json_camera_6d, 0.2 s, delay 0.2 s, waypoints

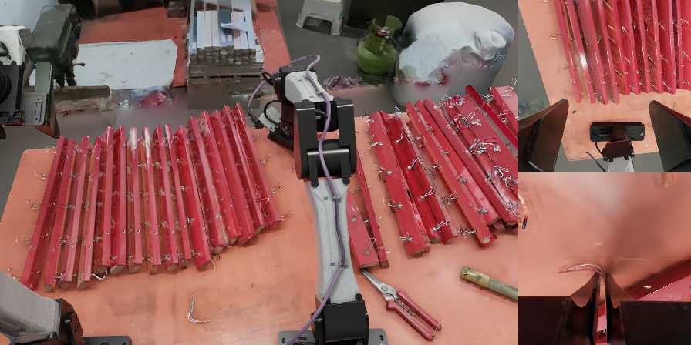R 109 -29 990, 1 62 78, 58 -64 50, 6. L -381 -70 628, 1 18 98, 100 -1 -1, 87. Camera 764, 0 -63 -78
{"right": {"position": [0.109, -0.029, 0.990], "rotation": [-0.811, -0.451, 0.372, 0.585, -0.638, 0.501], "gripper": 0.006}, "left": {"position": [-0.381, -0.070, 0.628], "rotation": [-0.006, -0.984, 0.177, 1.000, -0.008, -0.009], "gripper": 0.087}}

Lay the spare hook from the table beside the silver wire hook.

{"right": {"position": [0.107, -0.067, 0.955], "rotation": [-0.811, -0.495, 0.313, 0.585, -0.681, 0.440], "gripper": 0.000}, "left": {"position": [-0.381, -0.070, 0.627], "rotation": [-0.006, -0.984, 0.177, 1.000, -0.008, -0.010], "gripper": 0.087}}
